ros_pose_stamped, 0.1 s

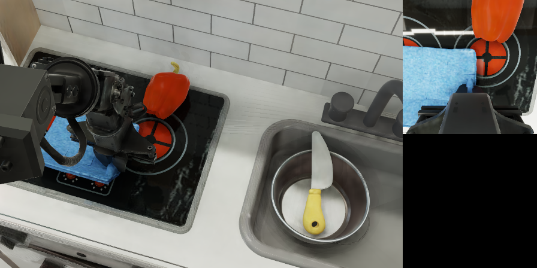R 247 34 29, 2 1 -100, 1 -100 -1, 9. Camera 6 -145 648, 43 14 -89, 30 -95 0
pose: {position: {x: 0.2470, y: 0.0341, z: 0.0286}, orientation: {x: -1.000, y: -0.004, z: -0.011, w: 0.005}}
gripper: {position: 0.0087}

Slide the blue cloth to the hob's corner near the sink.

pose: {position: {x: 0.2480, y: 0.0349, z: 0.0327}, orientation: {x: -1.000, y: -0.007, z: -0.011, w: 0.005}}
gripper: {position: 0.0000}
